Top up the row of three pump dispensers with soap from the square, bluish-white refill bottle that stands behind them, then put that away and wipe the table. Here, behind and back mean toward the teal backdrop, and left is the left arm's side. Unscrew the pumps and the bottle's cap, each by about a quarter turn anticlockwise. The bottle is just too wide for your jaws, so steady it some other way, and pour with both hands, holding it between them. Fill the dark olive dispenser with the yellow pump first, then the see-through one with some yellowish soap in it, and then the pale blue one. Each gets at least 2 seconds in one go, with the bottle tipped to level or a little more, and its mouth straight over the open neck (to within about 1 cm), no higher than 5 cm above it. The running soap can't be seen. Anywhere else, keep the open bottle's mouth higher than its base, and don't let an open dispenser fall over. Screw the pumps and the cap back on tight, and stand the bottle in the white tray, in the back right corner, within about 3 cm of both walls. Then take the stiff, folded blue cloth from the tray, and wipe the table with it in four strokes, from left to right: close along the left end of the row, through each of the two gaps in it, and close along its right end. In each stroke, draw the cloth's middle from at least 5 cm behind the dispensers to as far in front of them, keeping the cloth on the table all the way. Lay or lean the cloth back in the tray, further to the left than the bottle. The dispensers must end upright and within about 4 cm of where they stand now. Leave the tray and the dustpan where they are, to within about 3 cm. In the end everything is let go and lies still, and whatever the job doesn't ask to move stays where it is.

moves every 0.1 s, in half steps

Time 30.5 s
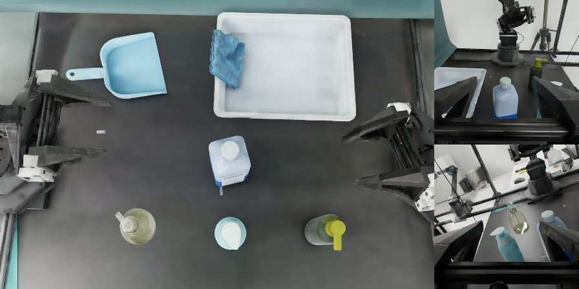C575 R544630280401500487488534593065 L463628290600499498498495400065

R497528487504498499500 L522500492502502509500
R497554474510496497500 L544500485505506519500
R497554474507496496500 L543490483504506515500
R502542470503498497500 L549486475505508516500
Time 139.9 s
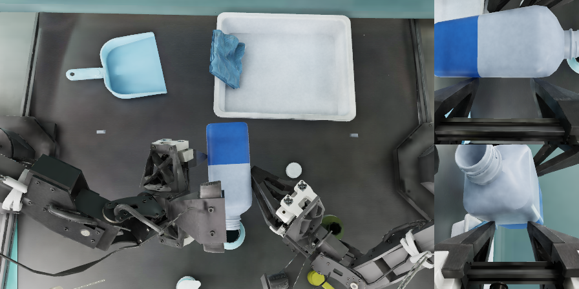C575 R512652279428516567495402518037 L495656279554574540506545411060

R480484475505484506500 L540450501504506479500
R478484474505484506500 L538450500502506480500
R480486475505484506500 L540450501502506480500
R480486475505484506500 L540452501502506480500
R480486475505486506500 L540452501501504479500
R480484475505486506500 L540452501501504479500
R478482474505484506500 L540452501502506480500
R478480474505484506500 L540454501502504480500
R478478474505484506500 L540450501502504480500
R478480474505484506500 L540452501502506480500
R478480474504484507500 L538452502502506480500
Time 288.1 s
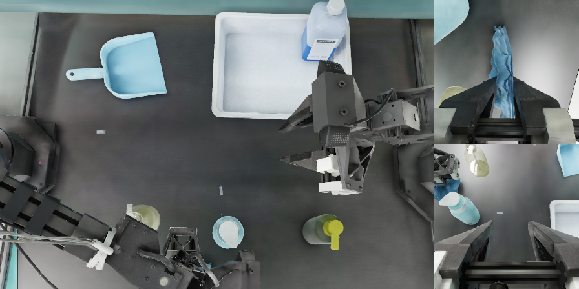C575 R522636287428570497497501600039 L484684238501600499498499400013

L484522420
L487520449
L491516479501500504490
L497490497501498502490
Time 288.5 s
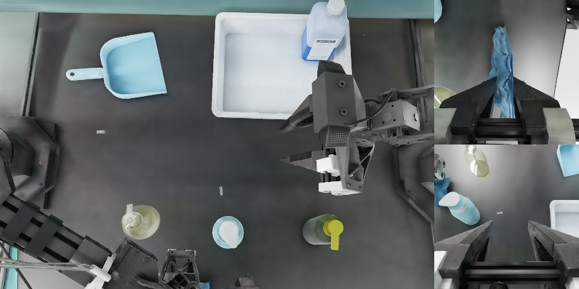C575 R522636287428570497497501600039 L483684230500600499497499400013

L504462502503496500490
L507426505498500491490
L509398505493506482490
L508380516490508475490
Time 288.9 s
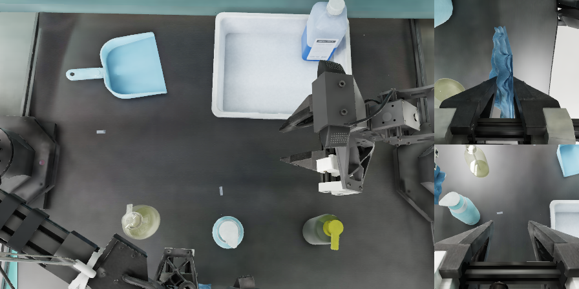C575 R522636287428570497497501600039 L484673231505600497496497400013

L507374528490510469490
L505380547493508469490
L498392561496506470490
L504408577499502470490
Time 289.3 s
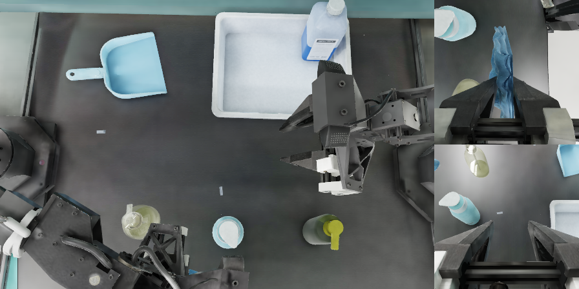C575 R522636287428570497497501600039 L485651238524597491489493401013

L508420589500500469490
L518450589500496472490
L526474585500494474490
L528490578502496477490
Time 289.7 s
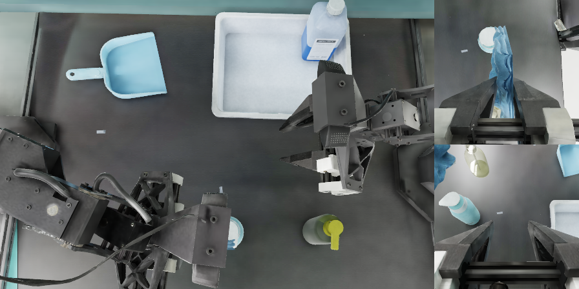C575 R522636287428570497497501600039 L489640253542590490490494401013

L532502574502496477490
L538516572501494479490
L540522571501494479490
L541528570502494480490
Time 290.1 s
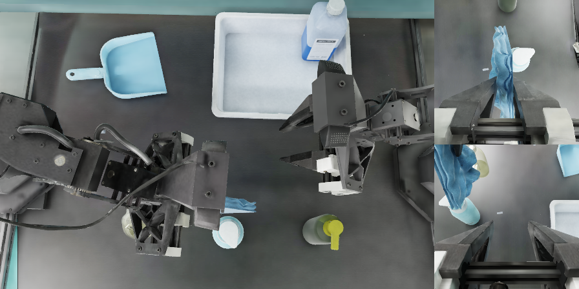C575 R522636287428570497497501600039 L496640266555583492492495400013

L540530568502494480490
L537532561502494483490
L524526542501496489490
L519526533501496492490
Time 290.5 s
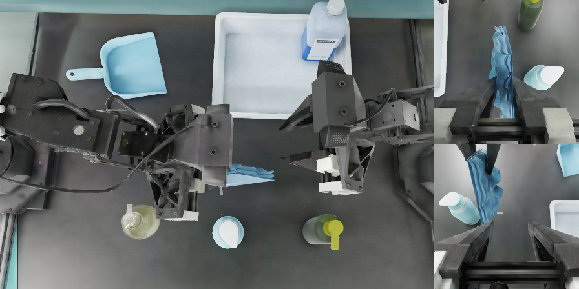C575 R522636287428570497497501600039 L502643277564577495496497400013

L517526530501498492490
L516526529502498493490
L514526530501496494490
L511524522502498496490
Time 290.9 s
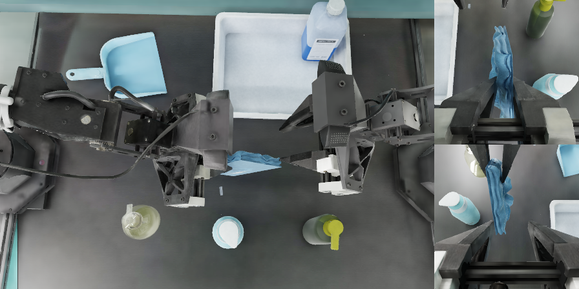C575 R522636287428570497497501600039 L505645282569573496497498400013

L508526516
L507526515502498499490
L506526513
L507528515502498499490
